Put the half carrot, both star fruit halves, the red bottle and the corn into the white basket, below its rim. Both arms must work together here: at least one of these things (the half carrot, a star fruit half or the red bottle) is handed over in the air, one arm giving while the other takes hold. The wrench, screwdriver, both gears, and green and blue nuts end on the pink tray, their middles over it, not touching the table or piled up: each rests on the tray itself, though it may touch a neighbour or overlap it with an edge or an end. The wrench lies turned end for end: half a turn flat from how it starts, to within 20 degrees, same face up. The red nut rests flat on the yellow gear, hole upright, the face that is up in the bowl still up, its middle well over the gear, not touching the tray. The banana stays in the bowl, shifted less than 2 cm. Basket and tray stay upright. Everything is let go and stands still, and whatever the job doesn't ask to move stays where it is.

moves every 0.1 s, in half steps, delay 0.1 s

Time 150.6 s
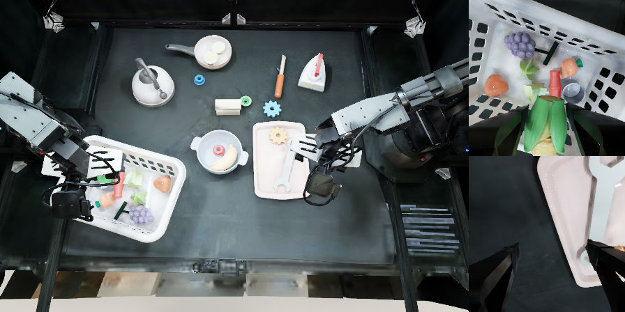C570 R552680312501600500405501530062 L428664299501600497600500503041

L497556502506512503490
L497548502505506504490
L497544502
L495544503
L495538503
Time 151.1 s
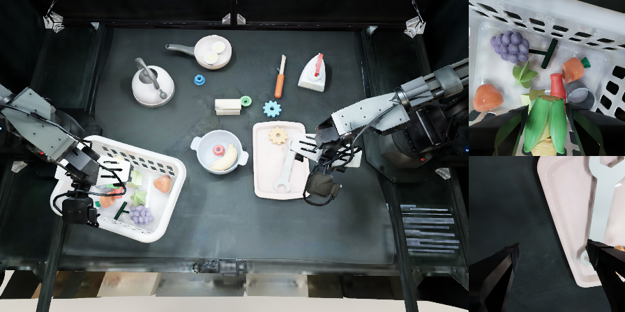C570 R552680312501600500405501530062 L428674299500600499600499496041

L495534503
L495524503
L493524504
L495526503
L495528503
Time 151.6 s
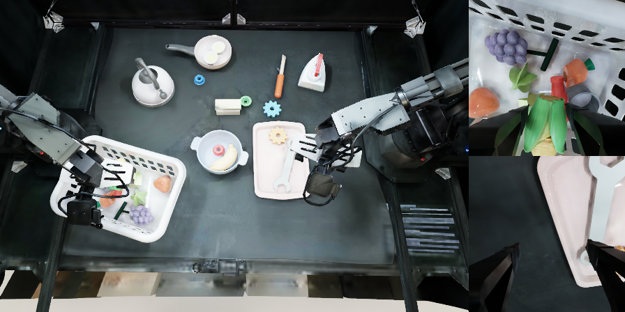C570 R552680312501600500405501530062 L428678299501600499600499496041

L495528503
L495522503
L493516504
L493512504
L493512504
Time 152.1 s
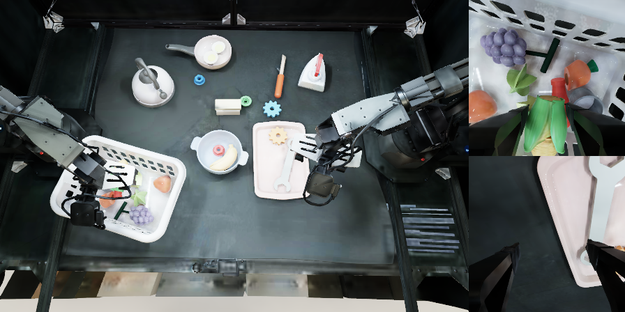C570 R552680312501600500405501530062 L428680299500600499600500496041

L493512504
L493512504
L495512503
L495512503
L495508503
L497506502
L497506502
L497506502
L498506504
L498506504
L497506502
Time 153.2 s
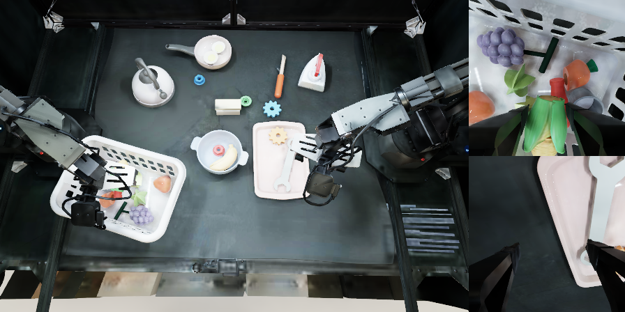C570 R552680312501600500405501530062 L428681299500600500600500496041

L497506502
L497504502
L497504502
L497504502
L497504502
L497504502
L498504501
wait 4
L500500500500500500514
L500500500500500500512
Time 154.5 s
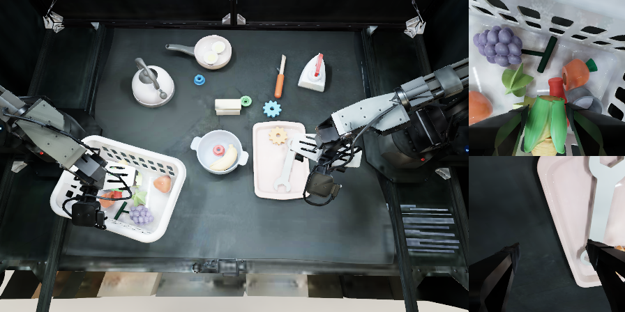C570 R552680312501600500405501530062 L428682299499600500600501496041

L500500500500500500511
hold
hold
hold
R487492526 L500472500
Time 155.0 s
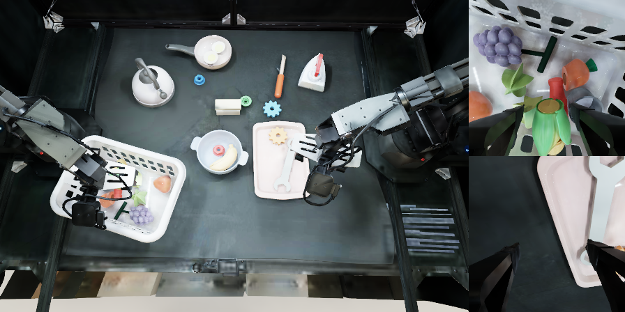C570 R552680312501600500405501530062 L428682299499600500600501496052

R475486552 L500446500
R475486547 L503448498
R469484553 L505440497498498497510
R464482558 L503428498498498497510
R459480573 L502416499498498497506
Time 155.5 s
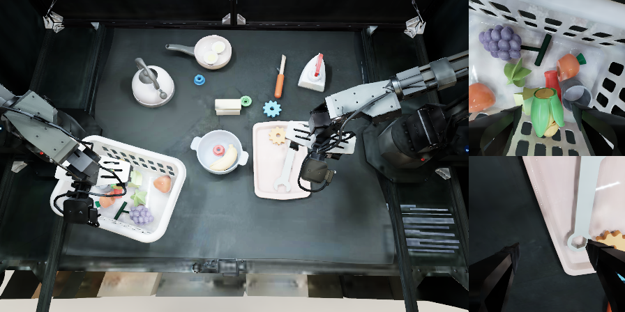C570 R548678320501600500404501529062 L426673300497600502600503495059

R458478578 L498414504
R458478578 L491414508
R457478576 L490416511
R457476576 L490430511
R458476578 L488446512
